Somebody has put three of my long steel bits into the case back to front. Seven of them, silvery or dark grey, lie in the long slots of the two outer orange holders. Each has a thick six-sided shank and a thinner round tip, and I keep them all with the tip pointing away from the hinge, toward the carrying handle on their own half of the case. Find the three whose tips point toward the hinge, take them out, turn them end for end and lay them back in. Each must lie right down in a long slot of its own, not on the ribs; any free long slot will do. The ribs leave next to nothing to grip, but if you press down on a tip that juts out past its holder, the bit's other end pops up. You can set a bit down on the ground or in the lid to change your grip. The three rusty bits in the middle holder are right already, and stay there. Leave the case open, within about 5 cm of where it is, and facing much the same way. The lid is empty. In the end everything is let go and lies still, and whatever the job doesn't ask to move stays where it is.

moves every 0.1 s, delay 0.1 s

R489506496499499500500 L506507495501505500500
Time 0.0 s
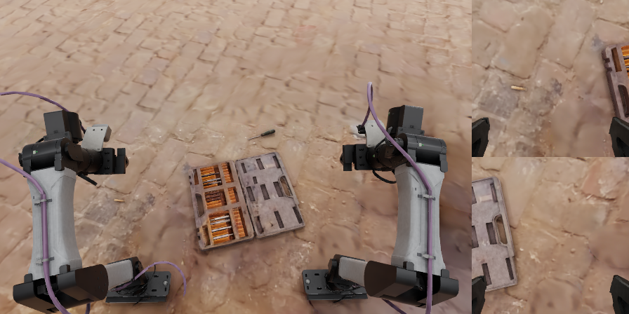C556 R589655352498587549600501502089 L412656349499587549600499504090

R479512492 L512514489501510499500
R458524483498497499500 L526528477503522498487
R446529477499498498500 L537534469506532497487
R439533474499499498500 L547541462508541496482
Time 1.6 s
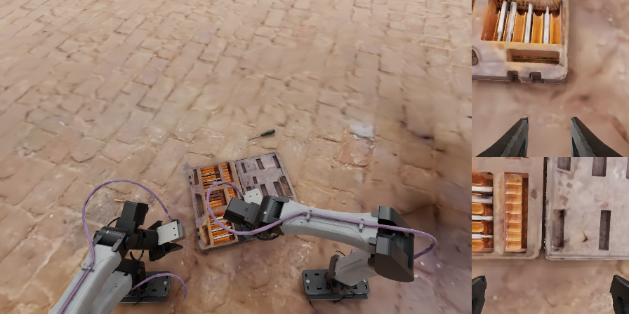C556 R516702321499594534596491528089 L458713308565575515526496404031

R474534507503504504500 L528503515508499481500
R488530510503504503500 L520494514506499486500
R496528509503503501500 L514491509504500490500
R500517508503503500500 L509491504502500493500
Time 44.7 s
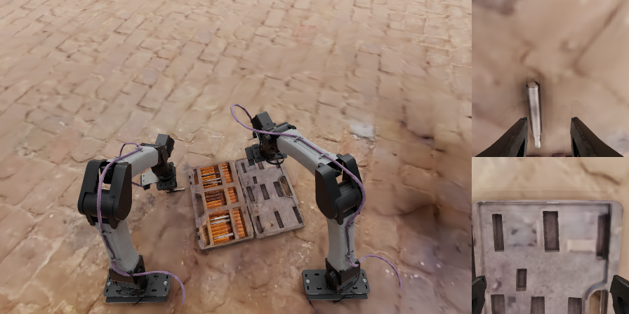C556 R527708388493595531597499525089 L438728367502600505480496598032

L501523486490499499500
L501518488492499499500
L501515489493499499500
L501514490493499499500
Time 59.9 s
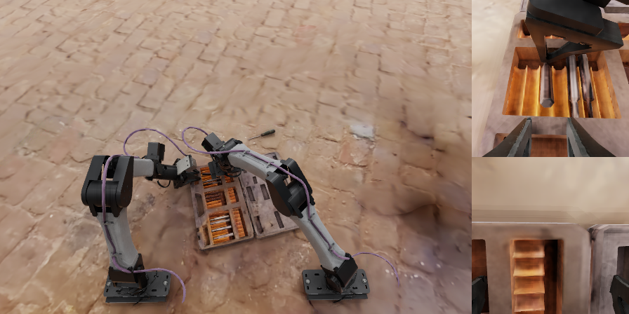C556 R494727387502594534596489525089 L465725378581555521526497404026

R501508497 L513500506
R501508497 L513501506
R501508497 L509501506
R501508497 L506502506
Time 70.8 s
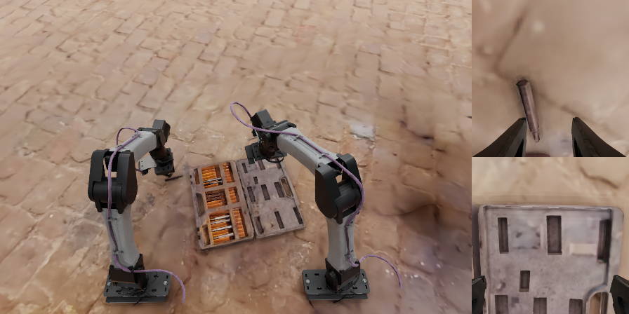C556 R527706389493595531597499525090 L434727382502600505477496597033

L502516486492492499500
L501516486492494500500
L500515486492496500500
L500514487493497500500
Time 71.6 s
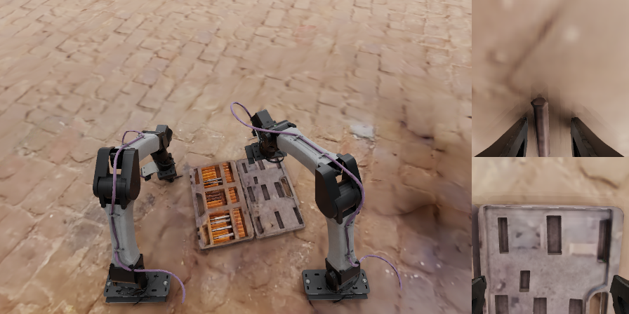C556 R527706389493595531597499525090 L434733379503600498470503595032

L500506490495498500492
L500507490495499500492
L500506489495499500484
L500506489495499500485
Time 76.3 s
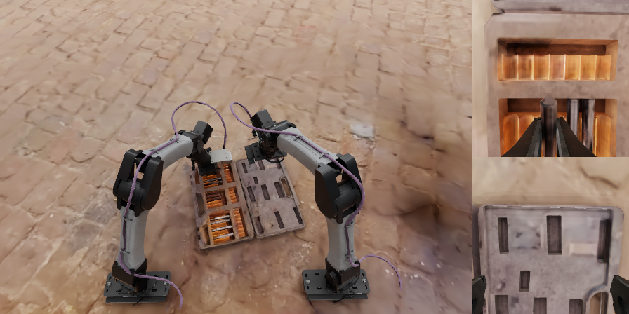C556 R527706389493595531597499525090 L482723382536593507524498403011

L501493503
L499495501
L499496499
L499496499
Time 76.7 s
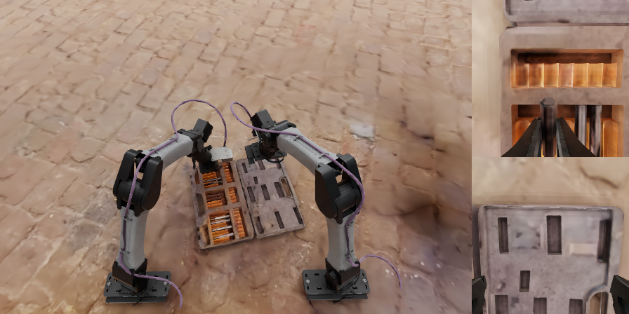C556 R527706389493595531597499525090 L483722384538592510524500403011

L499497499
L499497499
L499497499
L499497499
L500497500
L500497500
L500497500
L500497500
L500497500
L500498500
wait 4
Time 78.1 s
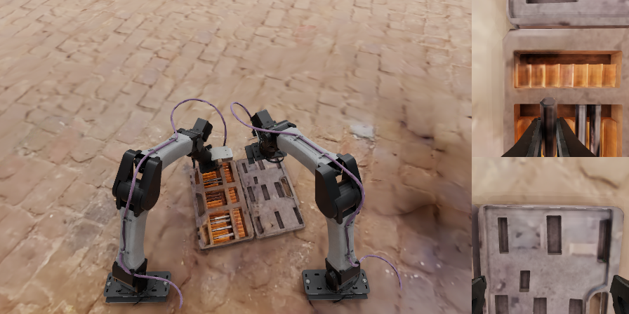C556 R527706389493595531597499525090 L483721384538592510524501403011

hold
L499502500500500501508
L498504499
L497508499499500502500
L495511497498500503500
L493515496497500504500
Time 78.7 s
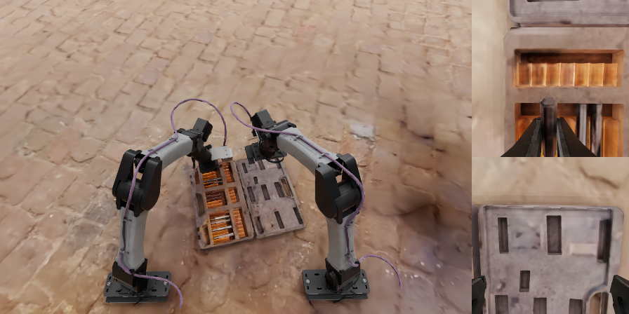C556 R527706389493595531597499525090 L482721384537592510524501403011

L493519495497500505500
L491520495496500506500
L490521494496500507500
L488521493496500508500
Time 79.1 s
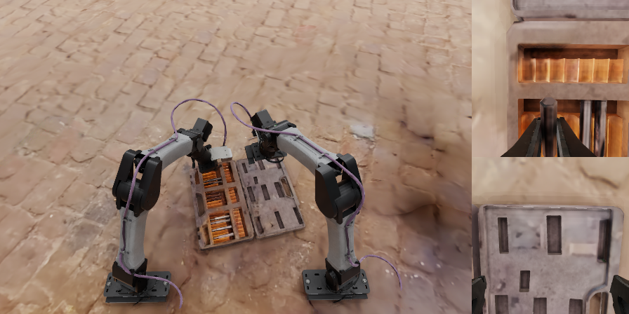C556 R527706389493595531597499525090 L481722384535593511525503403011

L486521492496500509500
L487521492495501508500
L488521491495501508500
L491521491495501506500
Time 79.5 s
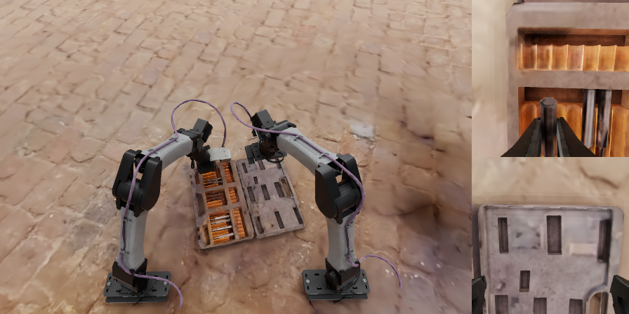C556 R527706389493595531597499525090 L478723384529595511526504403011

L493522492495501505500
L495521492495502504500
L496521492495502503500
L496521492495502503514
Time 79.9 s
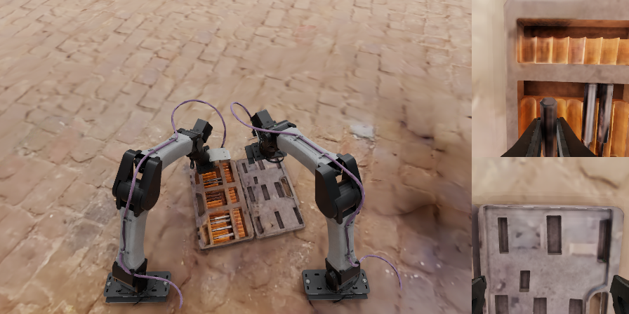C556 R527706389493595531597499525090 L477723384527596511526504404011

L496521492495502503507
L496521492495502503500
L496521492495502503500
L496520492495502503500
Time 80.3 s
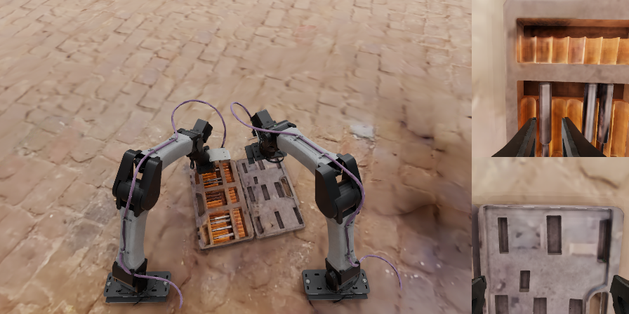C556 R527706389493595531597499525090 L477724384527596511526504403018

L497516493496501503500
L498509495497501502500
L499503497
L498503498
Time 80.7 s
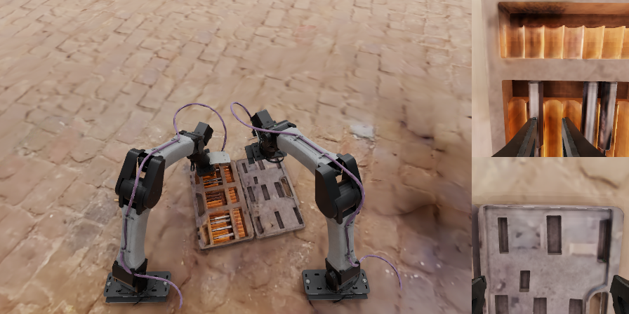C556 R527706389493595531597499525090 L477727383525596508525501403018

L499503498
L499503498
L499503498
L499502498
L499502498
L499502498
L499502498
L499502498
L499502498
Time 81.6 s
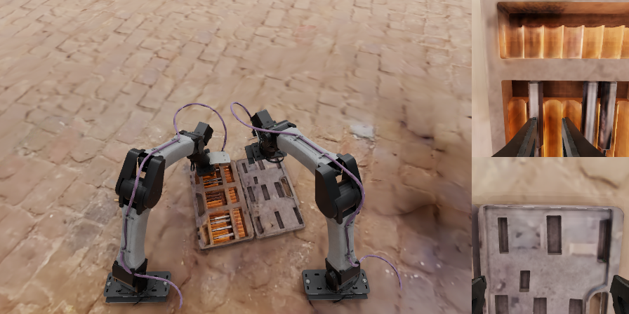C556 R527706389493595531597499525090 L477727383525597508524501403018

L499502498
L499502498
L499496499501499500500
L500491501502499499500
L498480502504498498500
L496470504506497497500
L479460499505488497512
L462450496505479497512
L448442498506470497518
L444437503508466497512
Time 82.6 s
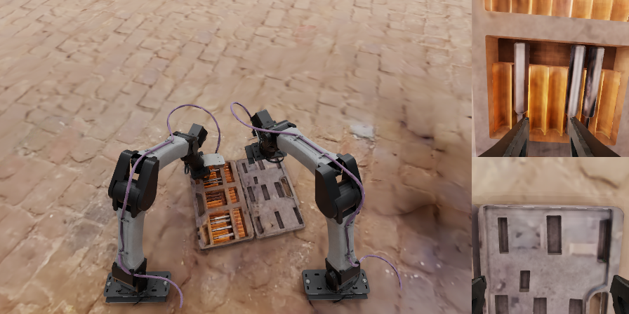C556 R527706389493595531597499525090 L468725377522597505534497406032

L443438502508464497519
L441443497507463497513
L440447494505463498518
L441448494505464498512
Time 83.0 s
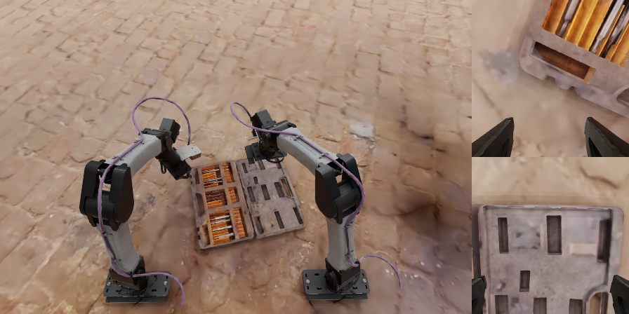C556 R527706389493595531597499525090 L448712374518598512565498424056

L452454496506470499512
L463459497506475499507
L480468500507484499500
L492473504508491499500
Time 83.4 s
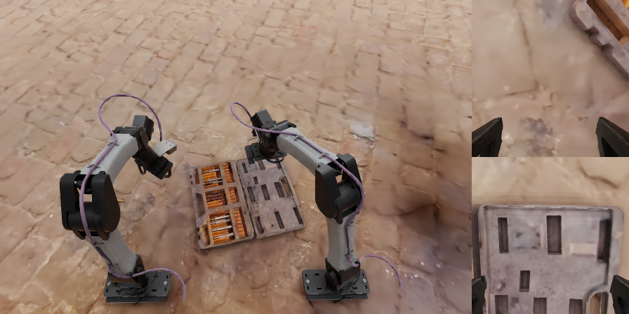C556 R527706389493595531597499525090 L432704370512598513584496446070

L499475509510495499500
L500475511511497499500
L500474512512497499500
L500474513512498499500
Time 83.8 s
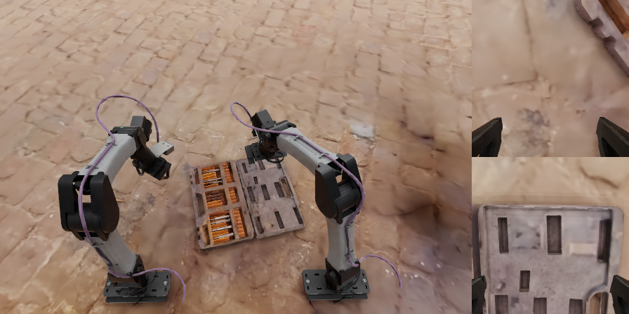C556 R527706389493595531597499525090 L431704369512599511586495450071

L500476512512498499500
L500482511510499499500
L500490509506499499500
L500497506
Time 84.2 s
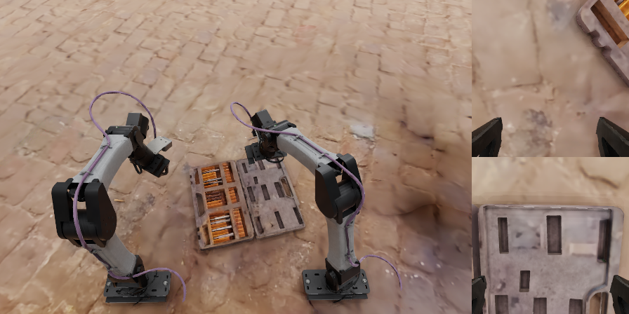C556 R527706389493595531597499525090 L431698370512597519587499451071

L500500504
L500501503
L500501502
L501502500
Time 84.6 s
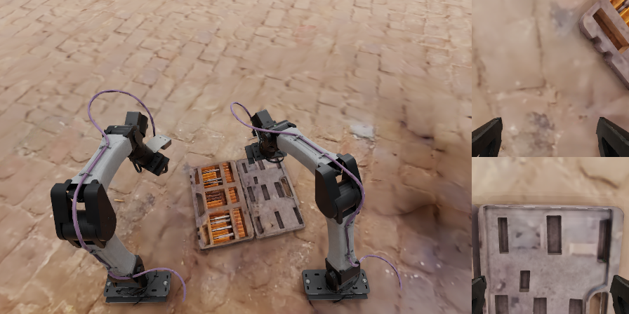C556 R527706389493595531597499525090 L431697371512597521587500451071

L501503500
L501503499
L501503499
L501503499
L501503499
L500502500
L500502500
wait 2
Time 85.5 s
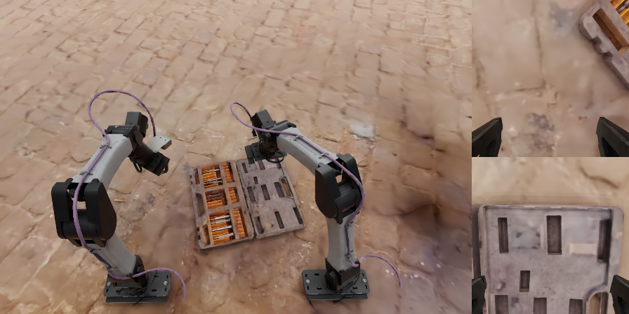C556 R527706389493595531597499525090 L431698372512597521587499451071

hold
hold
hold
hold
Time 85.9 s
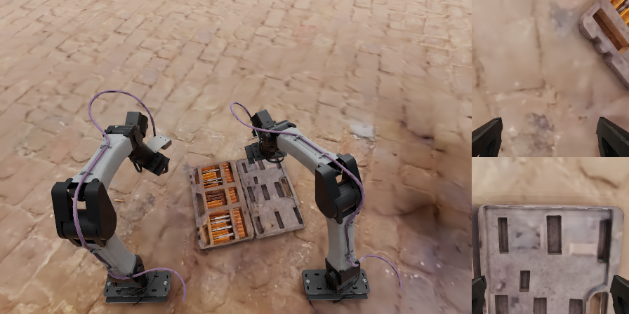C556 R527706389493595531597499525090 L431698372512597521587499451071

hold
hold
hold
hold
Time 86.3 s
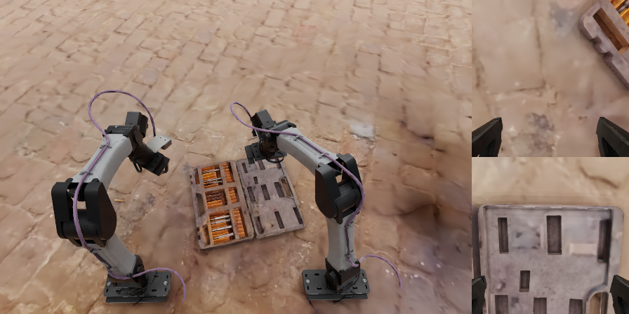C556 R527706389493595531597499525090 L431698372512597521587499452071

hold
hold
hold
hold
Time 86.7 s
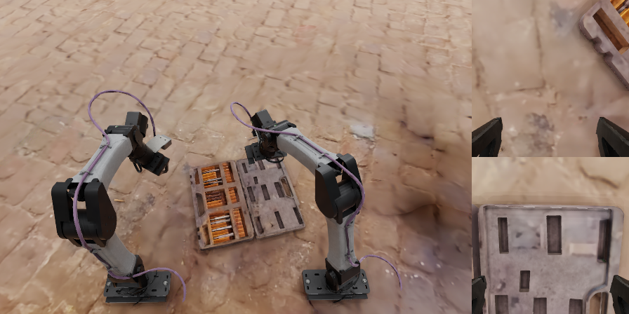C556 R527706389493595531597499525090 L431698372512597521587499452071

done
